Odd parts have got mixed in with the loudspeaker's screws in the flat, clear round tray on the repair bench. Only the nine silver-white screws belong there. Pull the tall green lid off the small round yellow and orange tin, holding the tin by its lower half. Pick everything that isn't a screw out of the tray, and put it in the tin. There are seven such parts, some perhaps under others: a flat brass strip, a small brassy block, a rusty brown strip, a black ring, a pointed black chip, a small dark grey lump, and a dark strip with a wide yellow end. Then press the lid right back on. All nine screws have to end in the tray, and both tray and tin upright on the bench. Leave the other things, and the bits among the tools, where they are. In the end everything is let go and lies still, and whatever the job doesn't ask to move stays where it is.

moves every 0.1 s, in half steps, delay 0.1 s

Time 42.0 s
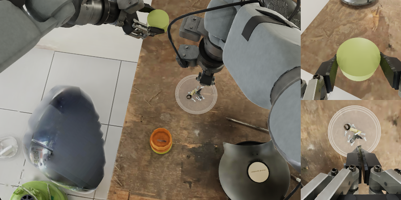C570 R530721340500600500531500595006e546588270 L504713380573564521528500404055e390647296

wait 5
R495500492500496500500e501496497
R475502471499482498500e500486496
R446504444499466498500e496476490
R418504419497454499500e493466488
R404502400497446499500e490460485
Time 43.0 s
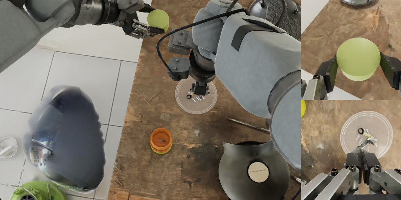C570 R522721330503600500510500600006e545584268 L504713380573564521528500404055e390647296

R402500389499444503500e491458482
R411496389498448504500e494462483
R431494402498458504500e495470484
R452494436498474504500e496480490
R479498471498490501500e498492497
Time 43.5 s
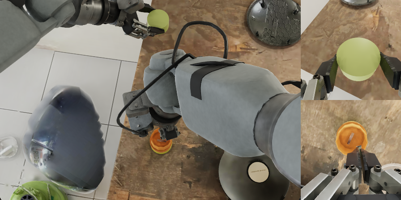C570 R504721306501600500470500596006e544576265 L504713380573564521528500404055e390647296

R492498495
hold
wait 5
R498514501
R499526503
R502534499
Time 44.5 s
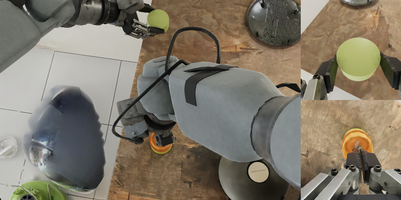C570 R502723306500600500469500595006e543576266 L504713380573564521528500404055e390647296

R502534499
R502522496498500501514
R503510498498500501506
R503502501
R503502498
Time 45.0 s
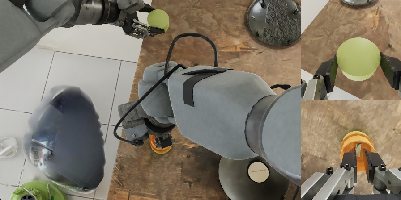C570 R502727306500600500469500595013e543579268 L504713380573564521528500404055e390647296

R503502498
R503502498
R503502498
R503488498
R503472498
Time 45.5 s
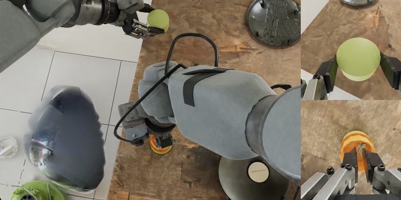C570 R503726306500600500469500595012e543578267 L504713380573564521528500404055e390647296

R500456500500500500513
R497450499500500500513
R497468502501500502510
R497490502
hold
